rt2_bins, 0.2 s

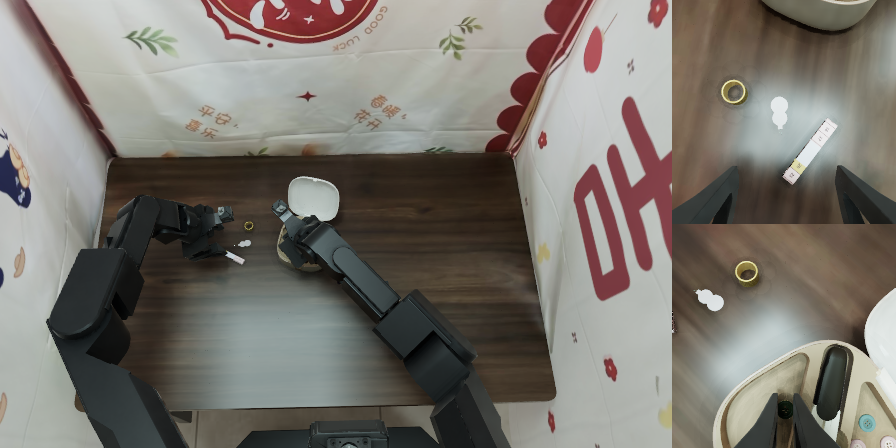R 548 102 56, 40 40 -83, 70 -71 0, 9. L 546 260 58, 9 -50 -86, -98 -18 0, 59. Camera 56 24 1254, 40 -2 -91, -2 -100 1

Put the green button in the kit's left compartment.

0 128 129 128 128 128 128 245 128 128 128 128 128 128 103
